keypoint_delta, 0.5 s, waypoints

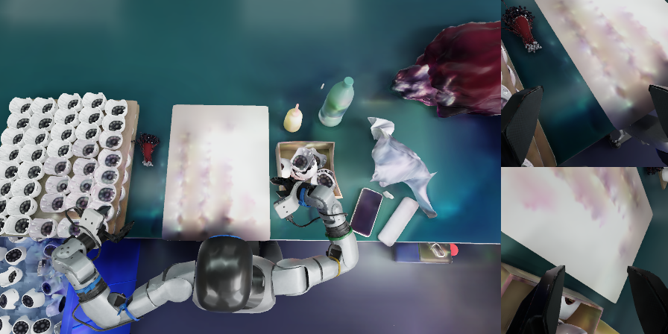R 72 918 218, -66 68 33, -44 -70 57, 48. L -380 864 120, 43 59 68, 86 -6 -50, 82. Camera 1087, -1 96 29, 100 1 0

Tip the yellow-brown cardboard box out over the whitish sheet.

R451494524611525528573586464 L500500500
